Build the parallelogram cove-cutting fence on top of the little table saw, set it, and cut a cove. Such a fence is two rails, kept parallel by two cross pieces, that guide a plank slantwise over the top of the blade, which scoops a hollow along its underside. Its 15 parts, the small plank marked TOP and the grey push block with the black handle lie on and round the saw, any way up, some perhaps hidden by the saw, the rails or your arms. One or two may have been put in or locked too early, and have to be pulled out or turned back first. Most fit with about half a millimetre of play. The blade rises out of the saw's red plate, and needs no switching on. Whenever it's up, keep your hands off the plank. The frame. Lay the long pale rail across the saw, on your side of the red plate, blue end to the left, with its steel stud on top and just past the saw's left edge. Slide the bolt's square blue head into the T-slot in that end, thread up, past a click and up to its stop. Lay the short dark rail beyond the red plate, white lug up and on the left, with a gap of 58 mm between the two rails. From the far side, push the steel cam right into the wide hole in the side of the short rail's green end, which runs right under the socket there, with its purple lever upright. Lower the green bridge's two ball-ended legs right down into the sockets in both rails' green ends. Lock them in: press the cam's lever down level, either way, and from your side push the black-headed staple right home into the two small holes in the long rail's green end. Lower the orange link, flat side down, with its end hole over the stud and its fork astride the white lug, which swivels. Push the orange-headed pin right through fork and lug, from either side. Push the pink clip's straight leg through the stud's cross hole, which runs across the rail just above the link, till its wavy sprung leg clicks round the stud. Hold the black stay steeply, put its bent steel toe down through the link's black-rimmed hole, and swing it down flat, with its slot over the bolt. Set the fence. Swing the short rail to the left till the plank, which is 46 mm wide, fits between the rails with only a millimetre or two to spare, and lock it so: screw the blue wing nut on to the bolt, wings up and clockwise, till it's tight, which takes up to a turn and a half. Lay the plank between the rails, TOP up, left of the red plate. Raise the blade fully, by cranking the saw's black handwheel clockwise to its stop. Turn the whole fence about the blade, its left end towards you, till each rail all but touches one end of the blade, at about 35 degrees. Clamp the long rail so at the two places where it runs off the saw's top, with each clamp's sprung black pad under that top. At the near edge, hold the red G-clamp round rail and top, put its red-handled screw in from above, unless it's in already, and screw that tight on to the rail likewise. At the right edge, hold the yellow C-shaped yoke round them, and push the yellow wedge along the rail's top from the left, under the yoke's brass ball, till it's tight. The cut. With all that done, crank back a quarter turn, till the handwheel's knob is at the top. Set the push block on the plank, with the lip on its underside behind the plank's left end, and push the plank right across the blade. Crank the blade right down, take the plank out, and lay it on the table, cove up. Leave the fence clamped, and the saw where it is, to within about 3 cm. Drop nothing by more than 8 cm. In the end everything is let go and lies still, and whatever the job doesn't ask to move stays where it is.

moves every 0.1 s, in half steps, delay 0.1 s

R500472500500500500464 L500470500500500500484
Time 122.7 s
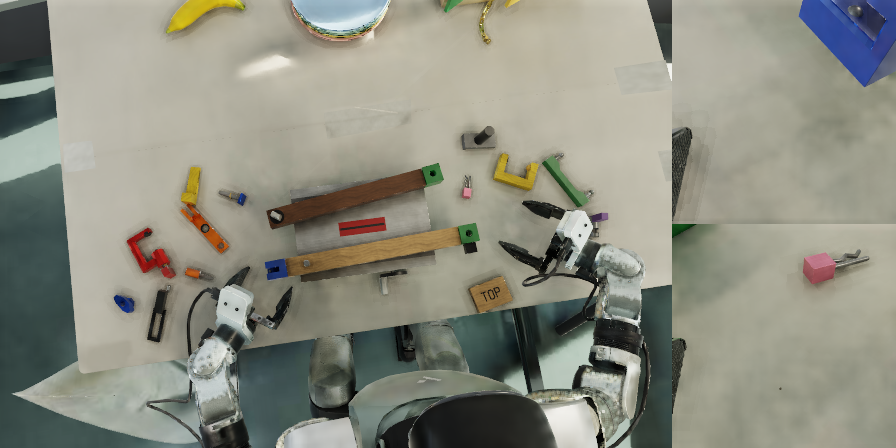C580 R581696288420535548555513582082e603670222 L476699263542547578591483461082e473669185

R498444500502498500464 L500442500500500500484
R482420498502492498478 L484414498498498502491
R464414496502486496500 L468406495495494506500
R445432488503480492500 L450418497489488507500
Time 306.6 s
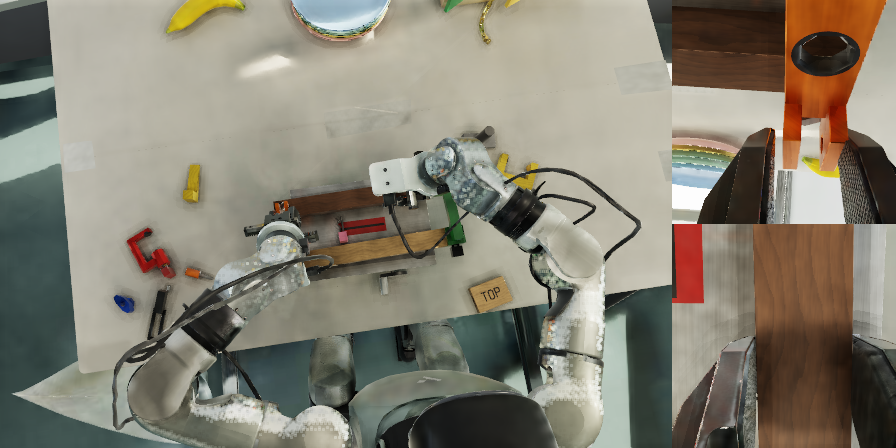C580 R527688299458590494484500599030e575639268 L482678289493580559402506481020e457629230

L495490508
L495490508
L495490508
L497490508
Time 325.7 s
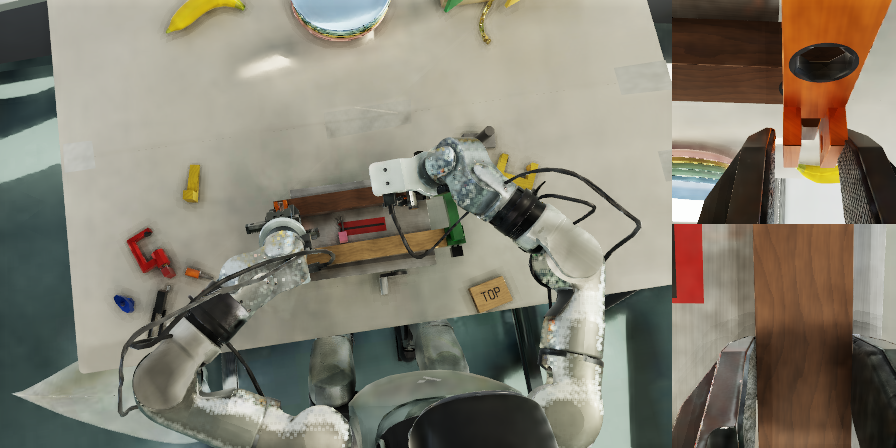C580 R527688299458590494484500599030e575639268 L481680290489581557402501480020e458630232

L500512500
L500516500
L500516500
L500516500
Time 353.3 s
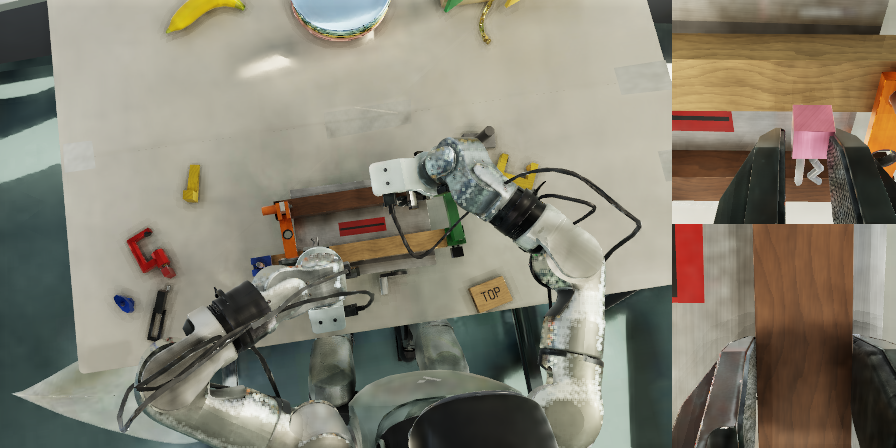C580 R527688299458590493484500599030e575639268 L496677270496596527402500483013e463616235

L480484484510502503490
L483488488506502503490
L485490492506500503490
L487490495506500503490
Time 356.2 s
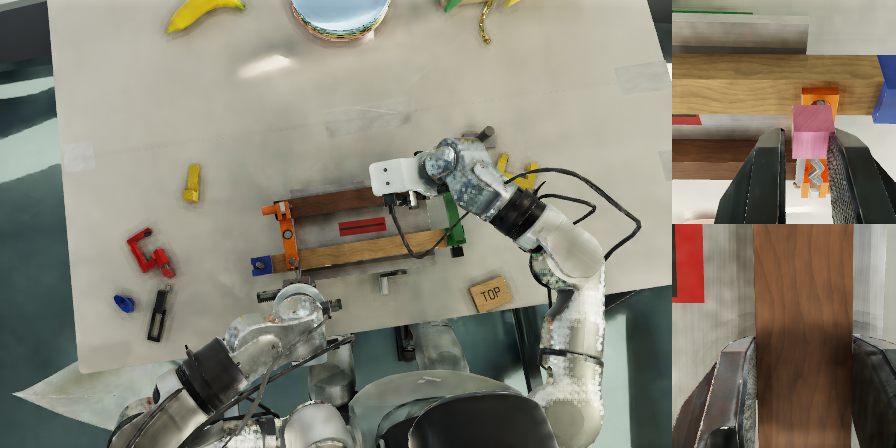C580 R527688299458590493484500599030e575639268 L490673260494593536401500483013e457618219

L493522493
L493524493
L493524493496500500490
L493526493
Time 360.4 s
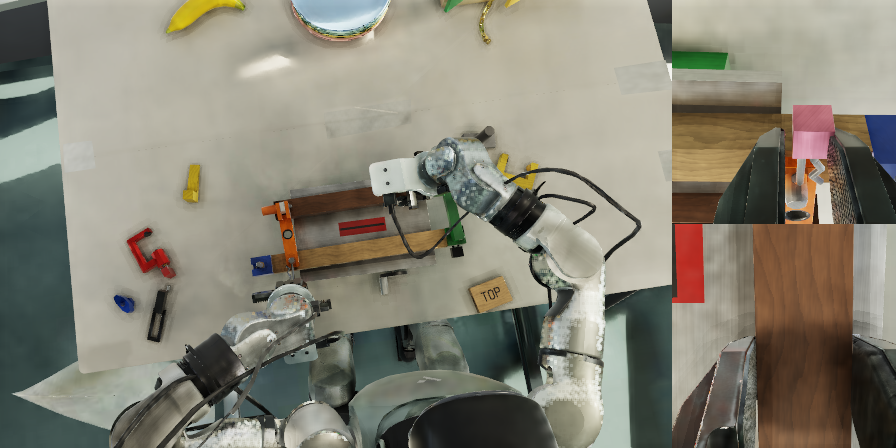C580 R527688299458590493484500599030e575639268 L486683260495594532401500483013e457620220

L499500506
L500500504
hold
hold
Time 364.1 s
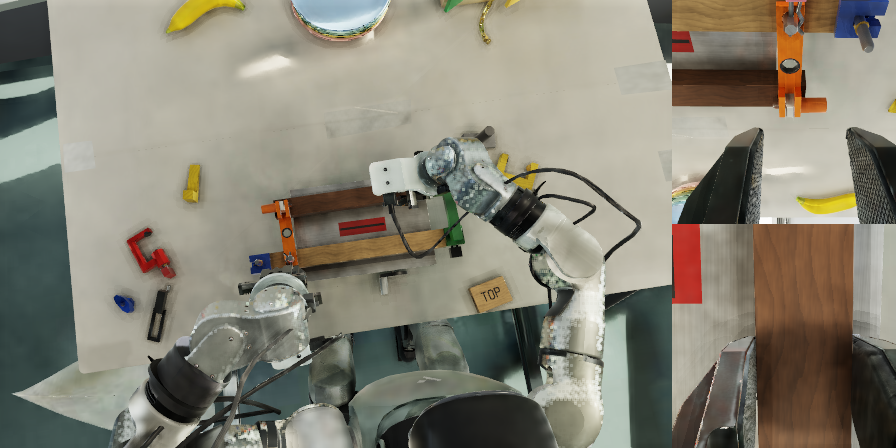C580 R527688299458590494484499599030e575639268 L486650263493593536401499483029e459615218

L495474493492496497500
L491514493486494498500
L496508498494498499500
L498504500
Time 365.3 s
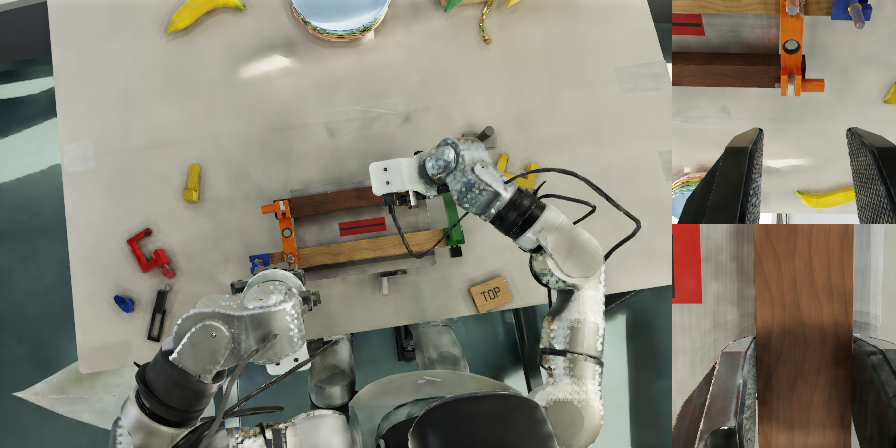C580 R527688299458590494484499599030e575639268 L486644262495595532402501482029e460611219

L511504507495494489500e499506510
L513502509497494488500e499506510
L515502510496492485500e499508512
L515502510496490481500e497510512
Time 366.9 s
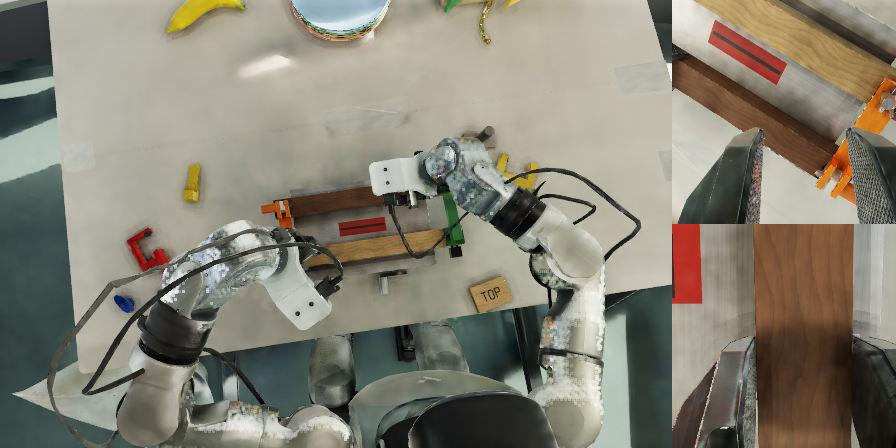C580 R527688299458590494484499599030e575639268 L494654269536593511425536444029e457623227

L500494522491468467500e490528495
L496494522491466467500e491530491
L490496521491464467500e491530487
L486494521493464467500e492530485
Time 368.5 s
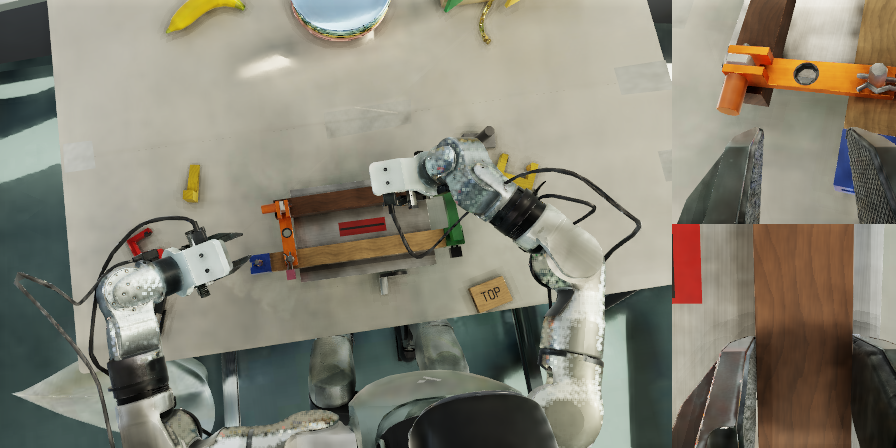C580 R527688299458590494484499599030e575639268 L469669272566562542541518410029e453642210

L429490482493456491500e502492464
L430490476493458493500e504490464
L430486474494460495500e504486466
L433486473494460497500e503482468
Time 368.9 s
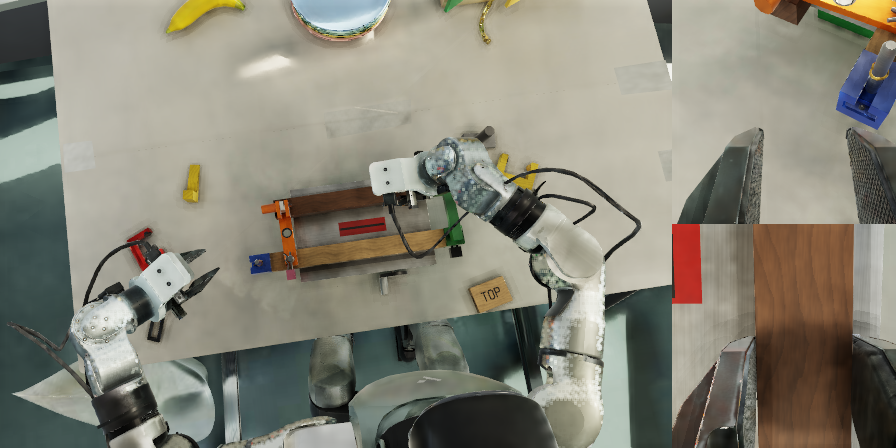C580 R527688299458590494484499599030e575639268 L456671267556562554566506425029e454642203

L437482471494462499500e505482470
L439480471494464499500e505480472
L443478470496466502500e507480477
L447478470496470504500e506478479
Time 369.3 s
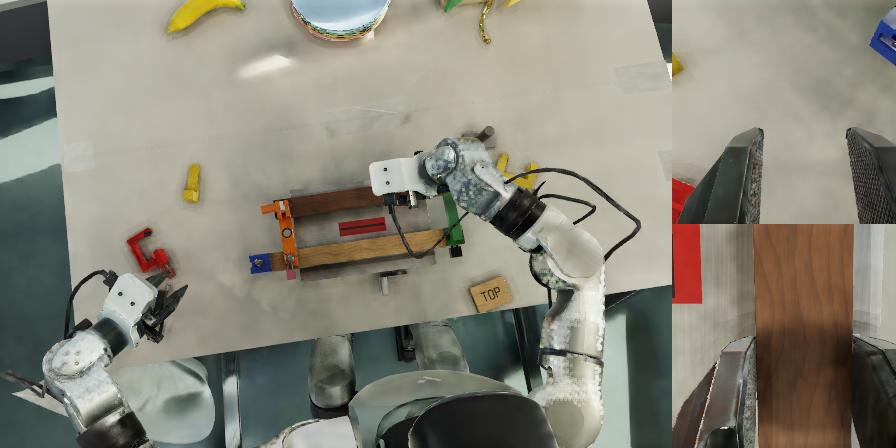C580 R527688299458590494484499599030e575639268 L444671259542566562583500444029e455639197

L453476473496472504500e506476481
L457474473496474504500e506476485
L460474476496476504500e505478487
L466474478497480506500e505480488
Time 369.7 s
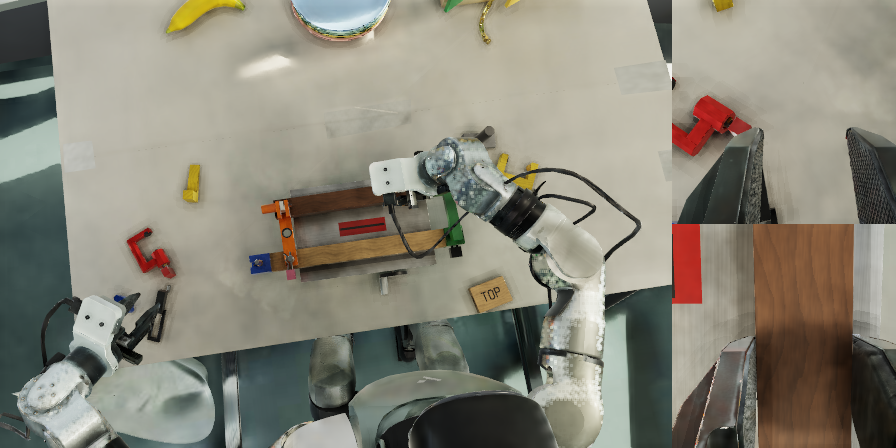C580 R527688299458590494484499599030e575639268 L435670252529569566592498461029e456635193

L470476481497482506500e505480490
L474478483497486506500e505482492
L479478488498488504500e502484496
L483482490498490504500e502486496
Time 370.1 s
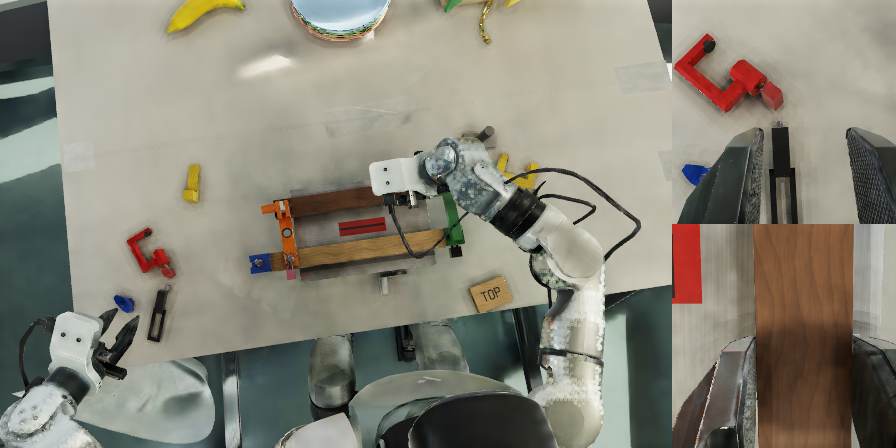C580 R527688299458590494484499599030e575639268 L429667248519571567596499473029e457633190

L489484493498492504500e502486496
L492488495e502490498
L498490500e500492500
L500492504e500496502
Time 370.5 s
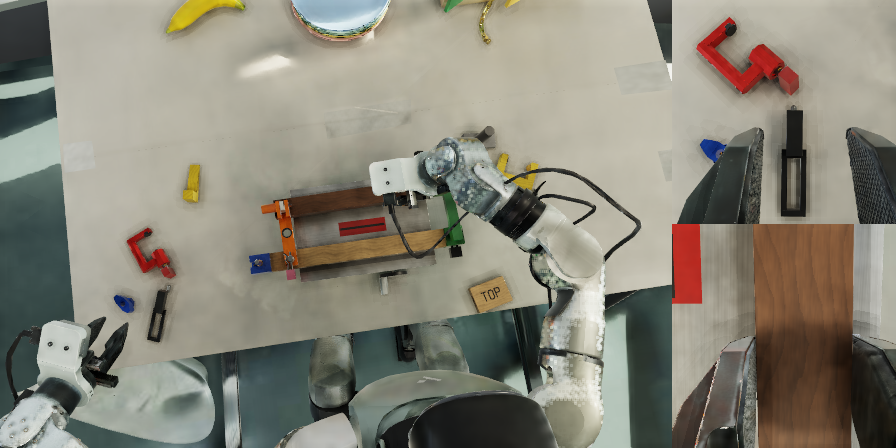C580 R527688299458590494484499599030e575639268 L426665245515573567598500479029e457631190

L502494504
L503494506
L505496507
L505496507
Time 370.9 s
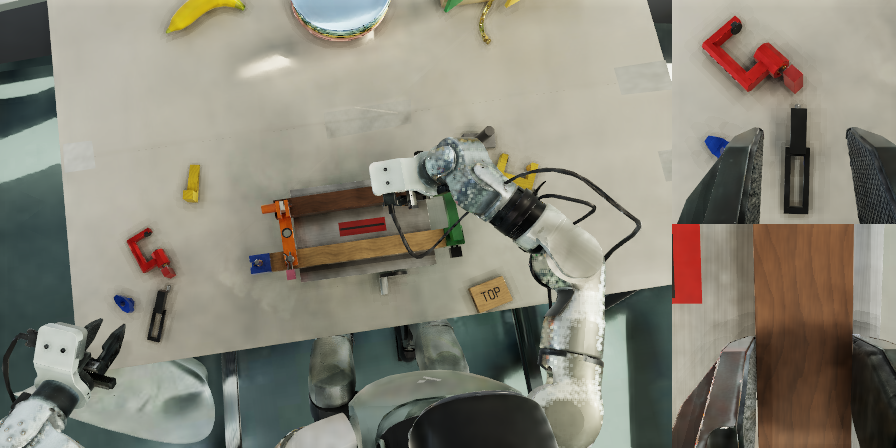C580 R527688299458590494484499599030e575639268 L425665245514572568598500480029e457631190

L506496505
L504498502
hold
hold
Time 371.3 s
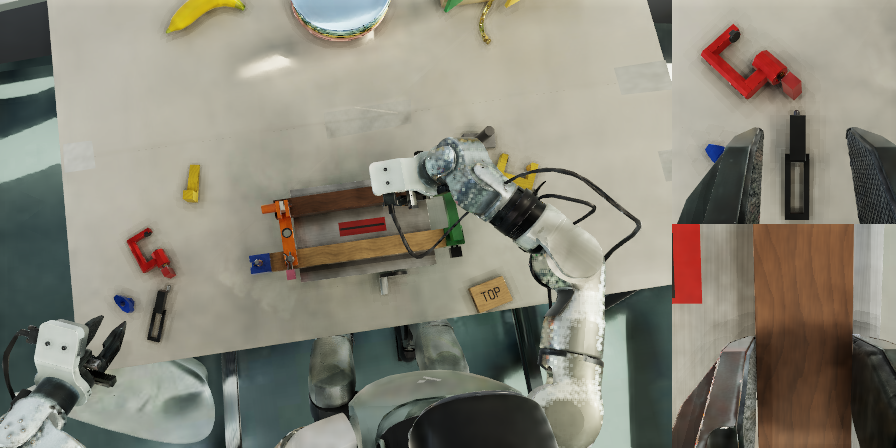C580 R527688299458590494484499599030e575639268 L426664246515572568598501478029e457631190

hold
L498532500
L500562502
L500572500
L502578496
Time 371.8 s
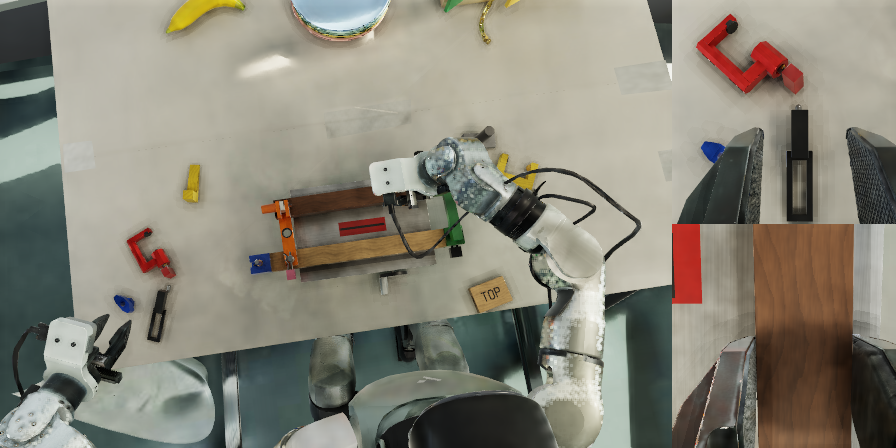C580 R527688299458590494484499599030e575639268 L426670246514573567597501477029e457633190

L500578496
L500576496
L500552496
L499546494
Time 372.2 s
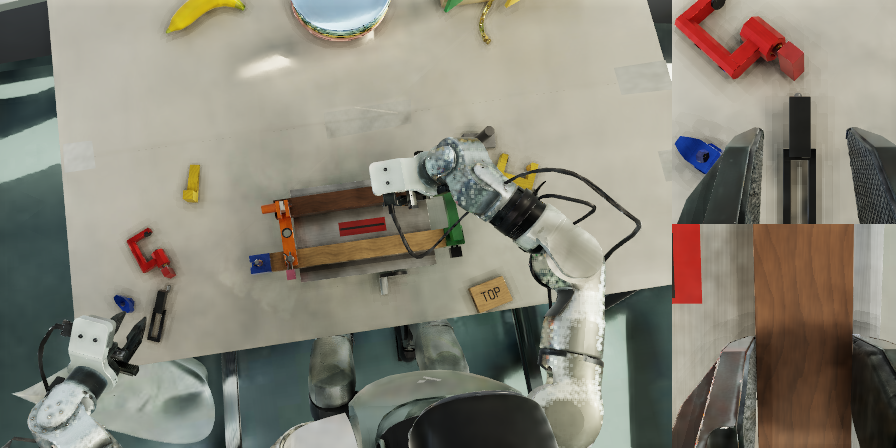C580 R527688299458590494484499599030e575639268 L426682246515572568597501477029e456639191

L498540496
L498540496
L501536494
L500528496
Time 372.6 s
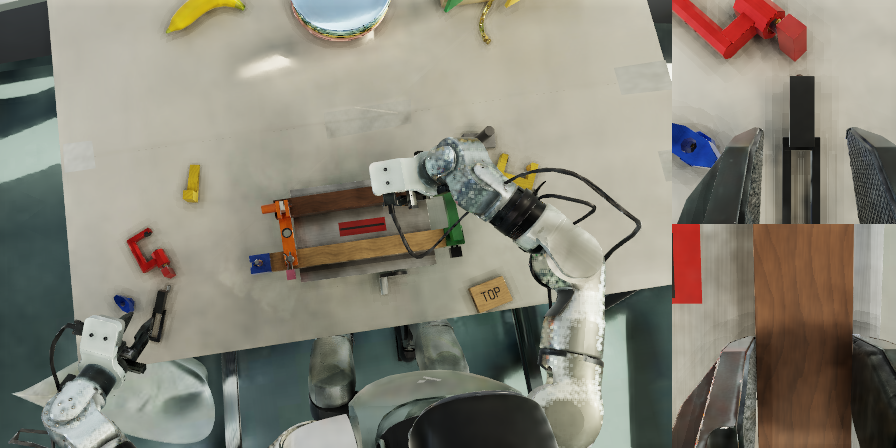C580 R527688299458590494484499599030e575639268 L426688246515572567597500478029e456642192

L500524498
L500522498
L500522498
L500520498
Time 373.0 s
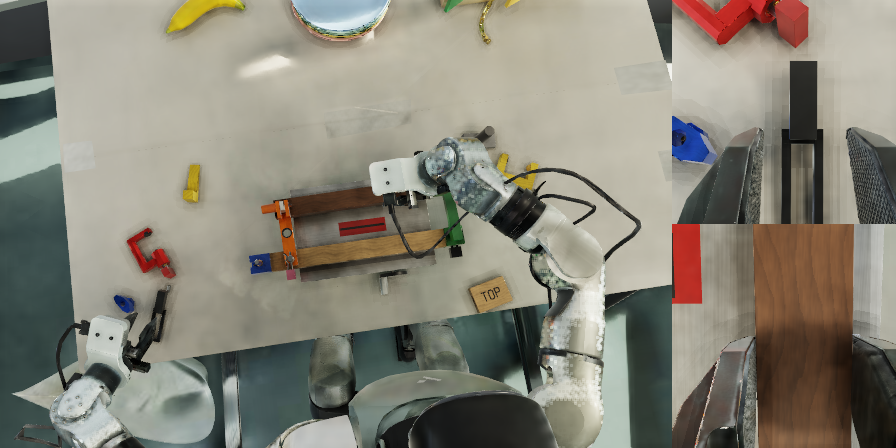C580 R527688299458590494484499599030e575639268 L426692246515573567597500478029e456645193

L500516500
L502510500
L502504500
hold
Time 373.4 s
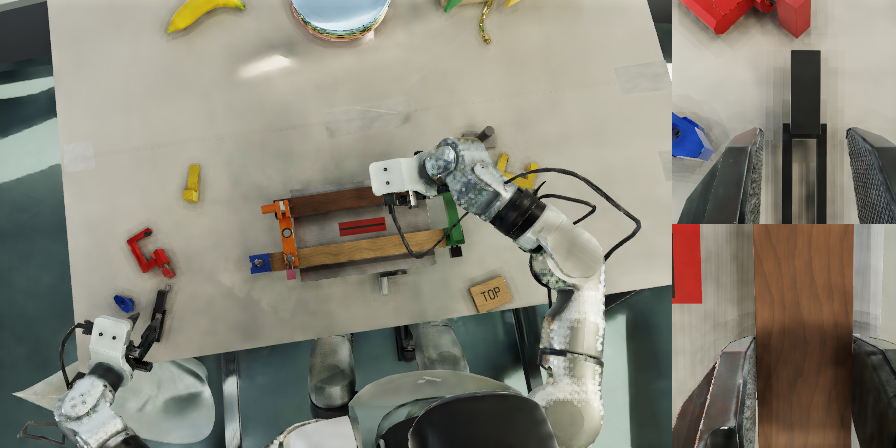C580 R527688299458590494484499599030e575639268 L426694246515573567598500478029e456646193

hold
L503512508
L504522515
L504528517
L503528512
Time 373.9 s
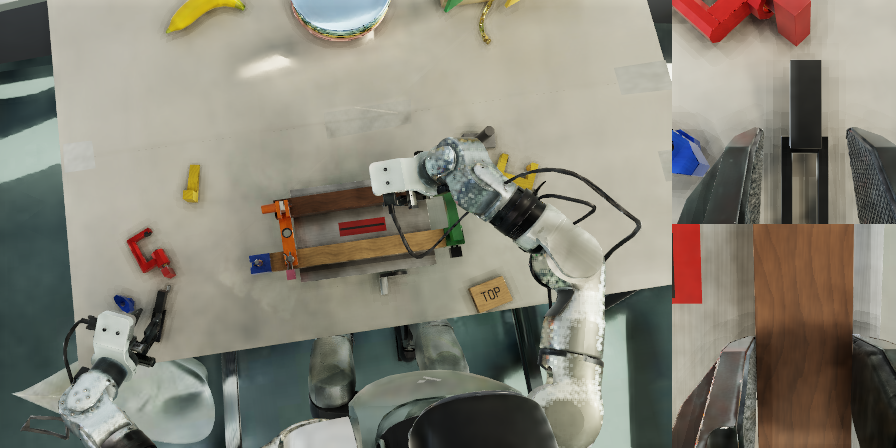C580 R527688299458590494484499599030e575639268 L427696248515572567597500477029e456648194

L503522508
L501518506
L503516506498500502500
L503514508
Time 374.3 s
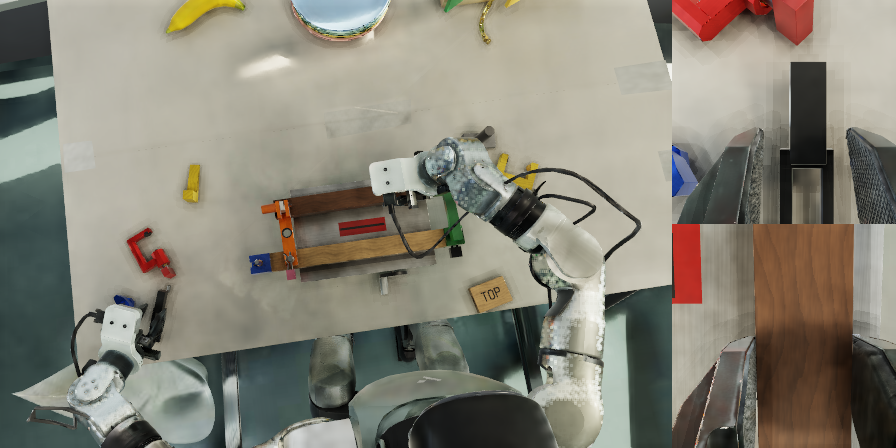C580 R527688299458590494484499599030e575639268 L427700249515573567597500478029e456650196

L503514510
L505512513
L501512508
L502508502
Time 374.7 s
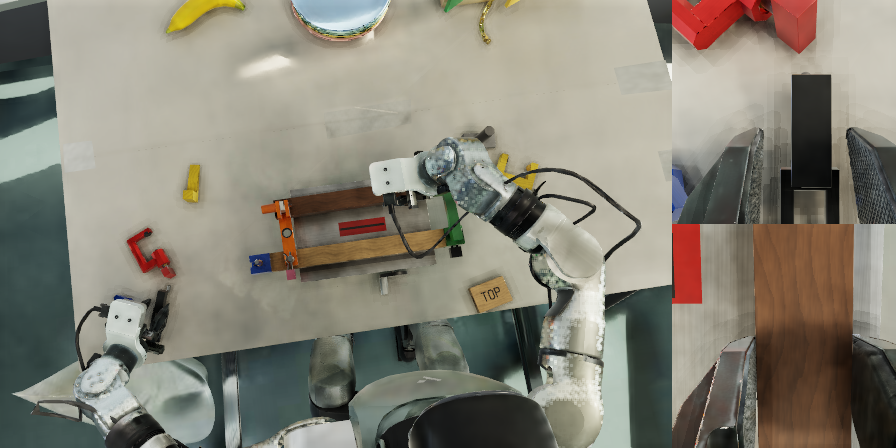C580 R527688299458590494484499599030e575639268 L427702251515573567597501478029e456652198

L502504502
hold
hold
L502502500498500500470
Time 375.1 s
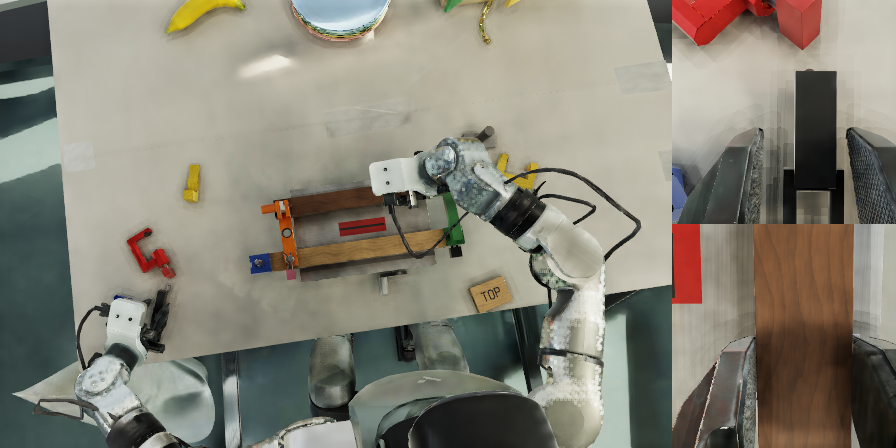C580 R527688299458590494484499599030e575639268 L427702251514573567598501478029e456652198

L502502500498500500471
L502500500500500500484
L500500500500500500487
L500500500500500500487
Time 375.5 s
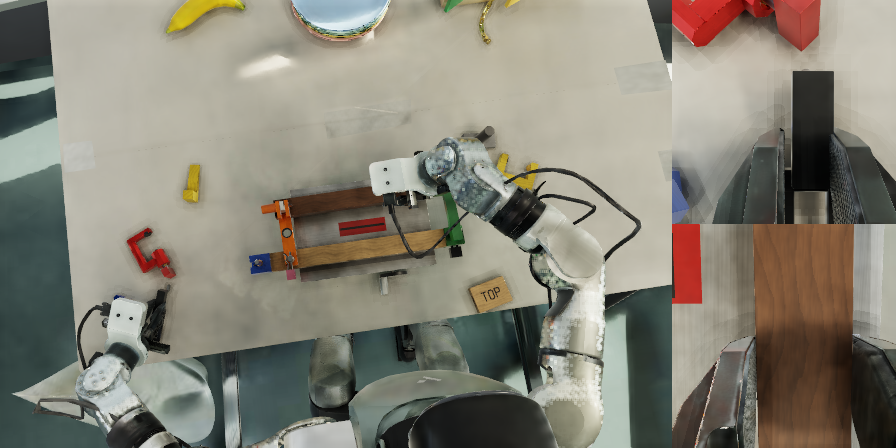C580 R527688299458590494484499599030e575639268 L427702252514573567598501478014e456652198

L500500498500500500487
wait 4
L502472500
L502446500
L501414506
L502394516
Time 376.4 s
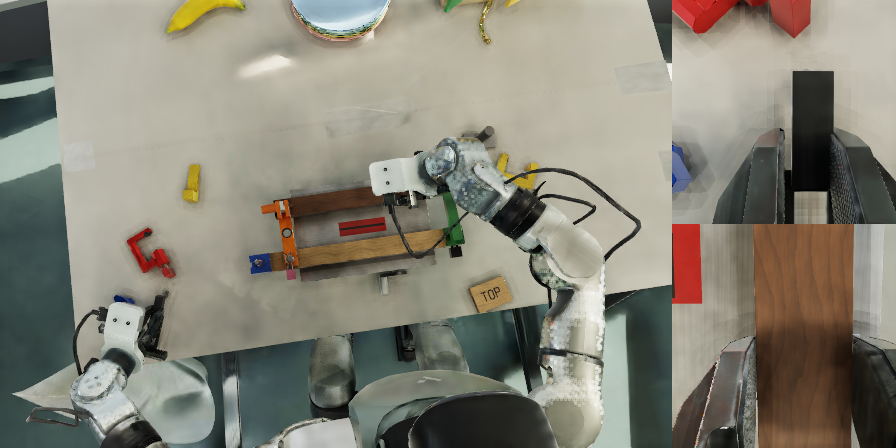C580 R527688299458590494484499599030e575639268 L428698249514575564598500478014e456647195

L504386517506500499490
L504384517506500497490
L502380516508500497490
L500378516510500499490
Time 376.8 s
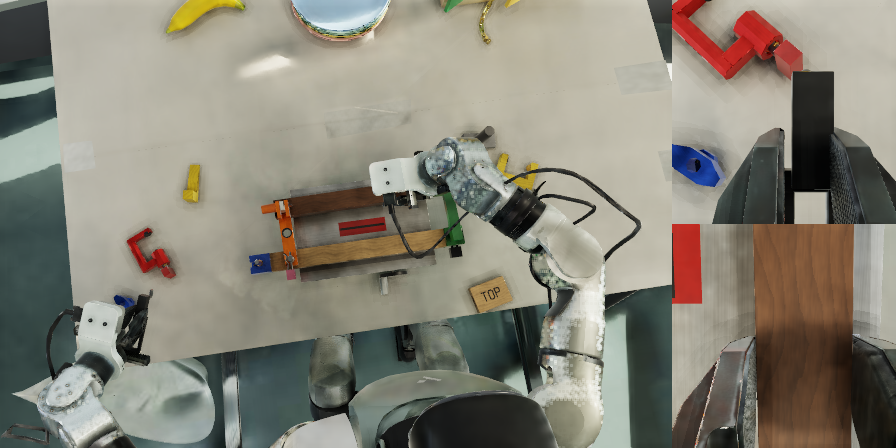C580 R527688299458590494484499599030e575639268 L428681250514576563598500478014e456636193

L498416514510498501490
L497454510508498501490
L498482504
L496492500
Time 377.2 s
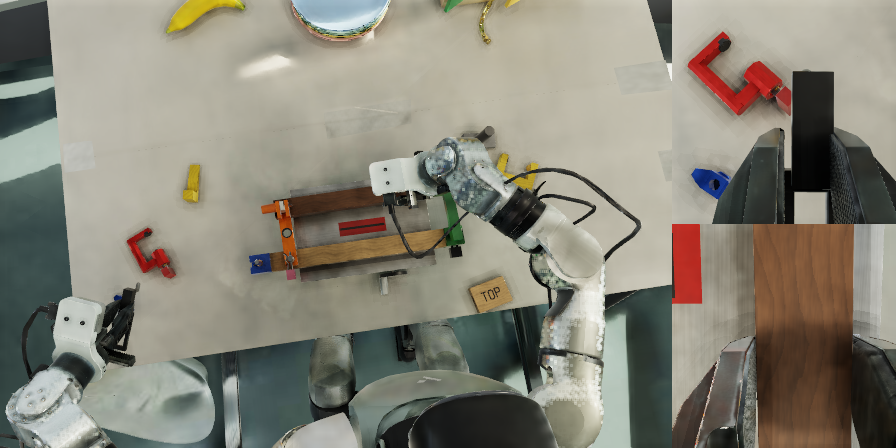C580 R527688299458590494484499599030e575639268 L428668252515574566597500478014e456632193

L494494499
L494496499
L494496497
L496498498
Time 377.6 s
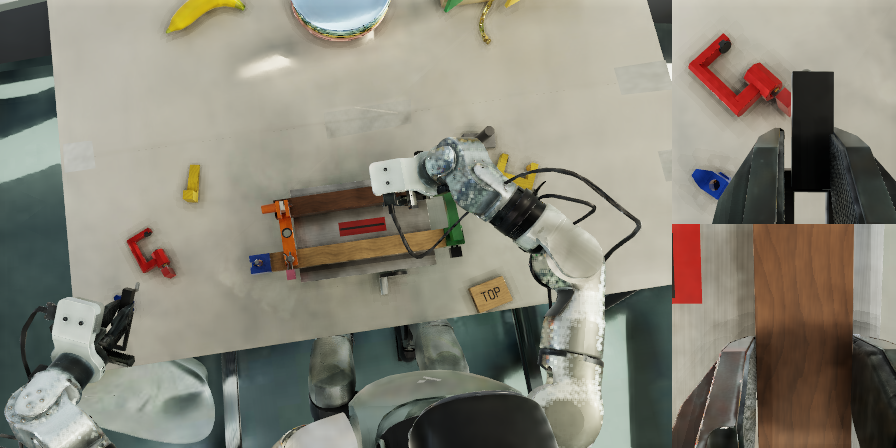C580 R527688299458590494484499599030e575639268 L428668252515574566598500478014e456632193

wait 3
L500500500e500500500
L504500504502502500490e500502500
L507502509502506500490e498504502
L515506514502510500490e497508506
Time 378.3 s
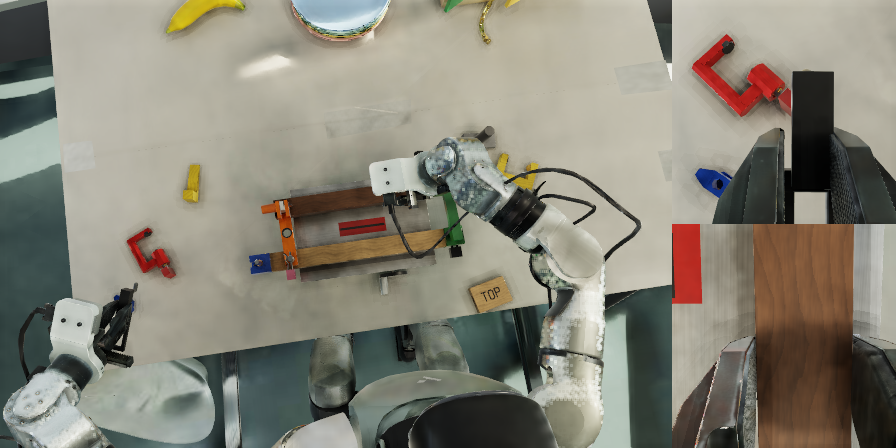C580 R527688299458590494484499599030e575639268 L428667252515573567598501478014e456632193

L518510516502514502490e497510508
L524510521502518502490e497512510
L530512523504522502490e495512512
L535512528504524504490e495514513
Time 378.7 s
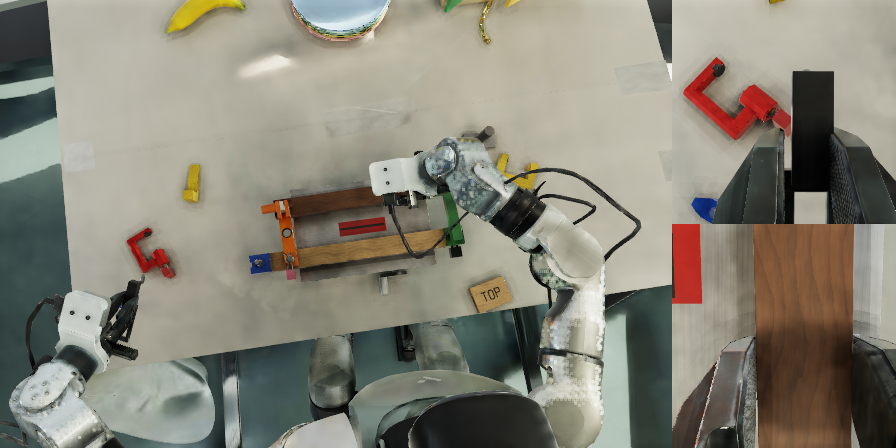C580 R527688299458590494484499599030e575639268 L430668255519571568596503471014e456634194

L541512533504528504490e494514515
L546510537503530506490e494516519
L550512536503534506490e494516521
L556508538505538509490e493514523
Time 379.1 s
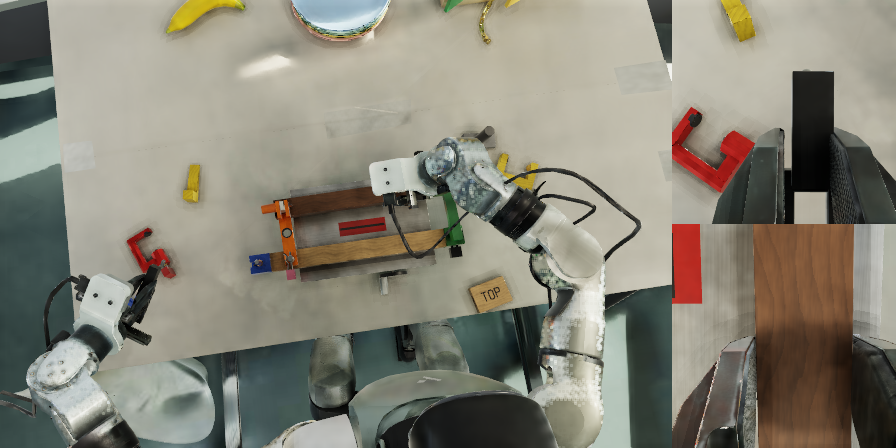C580 R527688299458590494484499599030e575639268 L437669261528568567590507456014e455637197

L558508538507540511490e495512526
L562504539507542513490e495510528
L568500540508544515490e495510532
L570498538508546517490e496508534
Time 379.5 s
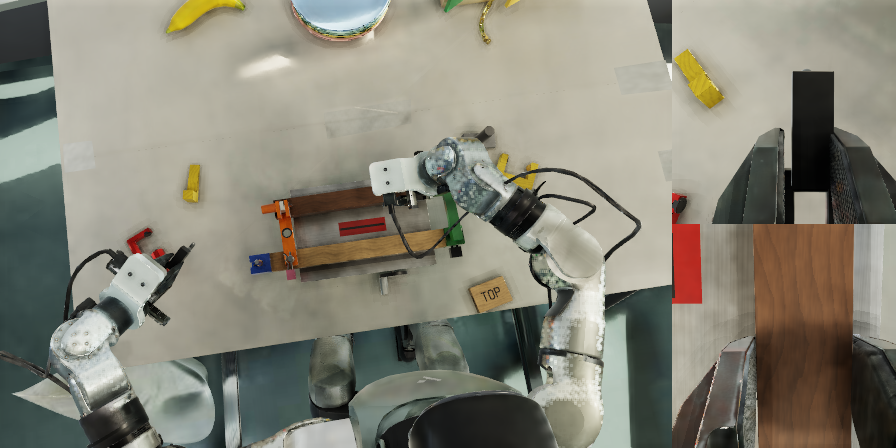C580 R527688299458590494484499599030e575639268 L447669269539566564576515437014e454640202

L575496534510550521490e496504536
L575494532510550523490e498502538
L575492528511552525490e498498538
L574488524513552528490e500494538
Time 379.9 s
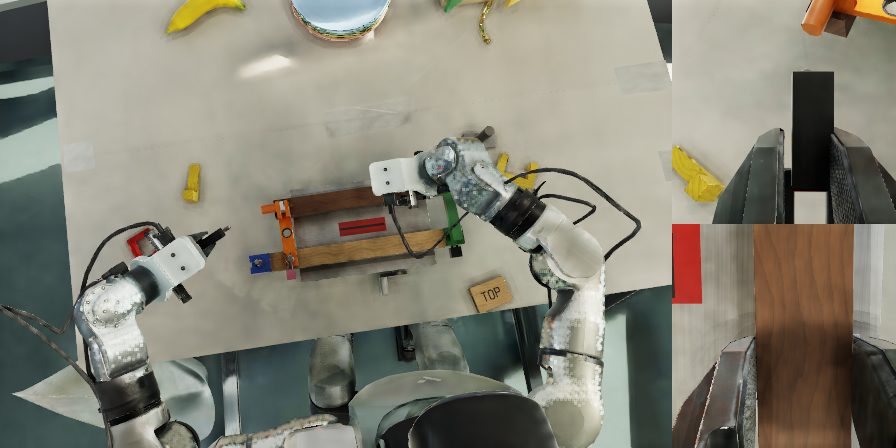C580 R527688299458590494484499599030e575639268 L459667276549566557553529420014e453641208

L573488518513552530490e500490538
L571486516513552532490e502488538
L567484511514552534490e502484538
L562488507514552538490e504480537
